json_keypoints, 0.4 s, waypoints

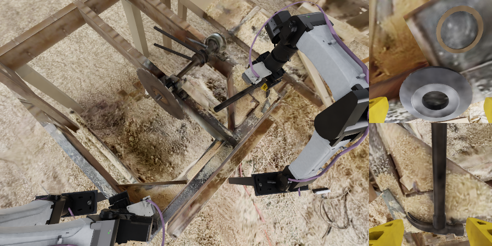R 376 -334 134, -6 8 -99, 89 46 -1, 58. L -46 180 19, 1 2 -100, -96 -29 -1, 88. Camera 55 6 722, 29 -8 -96, -10 -99 5
{"right": {"points": [382.9, -343.9, 253.4, 341.6, -351.6, 134.4, 410.9, -315.8, 133.5]}, "left": {"points": [-47.4, 177.1, 138.5, -98.4, 164.1, 17.8, 5.4, 195.6, 19.3]}}

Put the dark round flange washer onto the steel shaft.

{"right": {"points": [383.0, -344.1, 253.3, 341.5, -351.6, 134.4, 410.9, -315.8, 133.6]}, "left": {"points": [-48.0, 176.3, 127.6, -99.6, 162.2, 7.1, 5.0, 194.0, 8.1]}}
